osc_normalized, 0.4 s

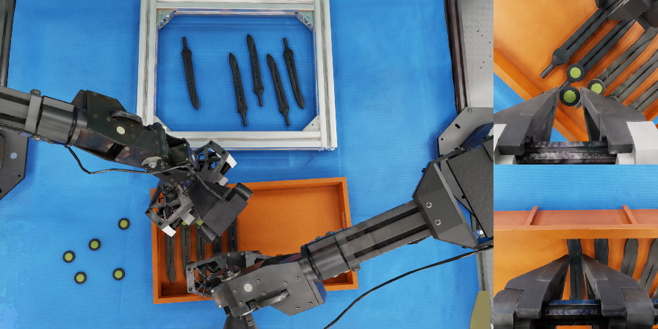R -187 2 18, 11 0 -99, -7 100 -1, 12. L -88 47 52, -26 -32 -91, -76 65 -1, 20. Camera -162 16 787, 19 -4 -98, 1 -100 4

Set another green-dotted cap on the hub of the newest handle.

[-0.002, -0.004, 0.000, 0.000, 0.000, 0.000, 0.86, -0.003, -0.050, -0.026, 0.000, 0.000, 0.000, 0.61]
